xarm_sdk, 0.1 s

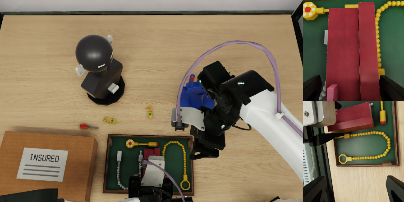R 195 -120 165, -24 38 -89, 94 -13 -31, 71. L 124 -6 46, 58 -1 -82, -6 -100 -3, 68. Camera 6 -1 871, 40 -1 -92, -1 -100 1
right.set_servo_cartesian([194.6, -119.8, 164.5, -160.7, -19.1, 75.6])
right.set_gripper_position(649)
left.set_servo_cartesian([123.8, -6.5, 45.6, -178.0, -35.3, -4.6])
left.set_gripper_position(622)

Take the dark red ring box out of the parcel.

right.set_servo_cartesian([194.5, -119.6, 164.7, -160.6, -19.2, 75.7])
right.set_gripper_position(647)
left.set_servo_cartesian([122.9, -8.0, 42.9, -179.5, -35.1, -3.1])
left.set_gripper_position(628)
